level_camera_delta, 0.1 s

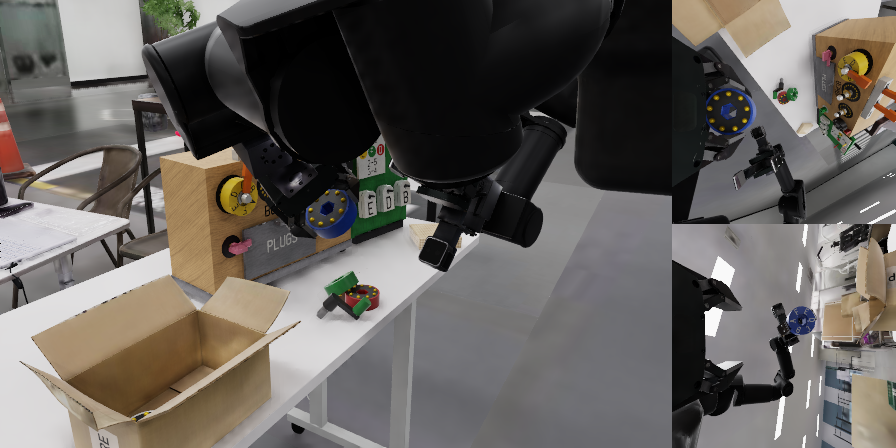R 116 187 779, -60 -50 -62, 70 4 -71, 79. L -8 234 711, 39 66 65, 77 -62 17, 66. Camera 500, 0 33 94, 100 0 0

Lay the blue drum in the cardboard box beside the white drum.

R509495502489499499501 L472520492490500508489
